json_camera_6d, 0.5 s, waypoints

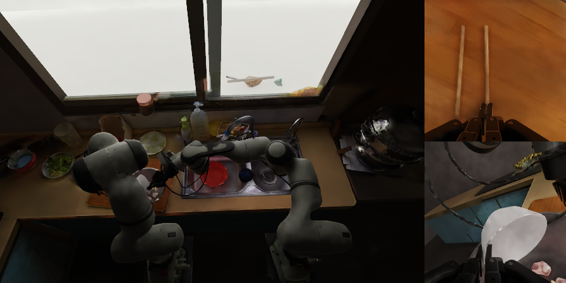R -327 237 1158, -78 62 -8, -41 -41 82, 6. L -544 227 1305, 2 54 84, 93 -32 19, 4. Camera 1235, -2 -54 -84
{"right": {"position": [-0.327, 0.237, 1.158], "rotation": [-0.471, -0.672, -0.572, -0.409, -0.408, 0.816], "gripper": 0.006}, "left": {"position": [-0.544, 0.227, 1.305], "rotation": [-0.367, -0.778, 0.510, 0.930, -0.317, 0.185], "gripper": 0.004}}

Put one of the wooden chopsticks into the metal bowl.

{"right": {"position": [-0.326, 0.237, 1.158], "rotation": [-0.472, -0.667, -0.577, -0.412, -0.411, 0.813], "gripper": 0.000}, "left": {"position": [-0.544, 0.214, 1.284], "rotation": [-0.365, -0.780, 0.508, 0.931, -0.317, 0.181], "gripper": 0.000}}
